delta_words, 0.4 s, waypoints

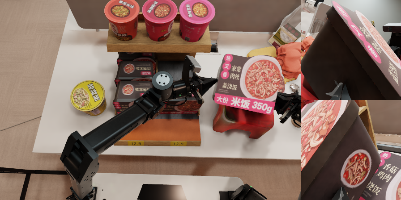R 382 556 261, -64 21 74, 75 34 56, 0. L 208 557 304, 97 -6 22, 17 -46 -87, 0. Camera 873, 0 92 39, 100 0 0

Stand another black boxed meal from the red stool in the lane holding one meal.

R left 50 up 6 near 23 tipaway 12 ccw 10 tipright 6 L left 32 up 2 near 35 tipaway 12 cw 7 tipright 2
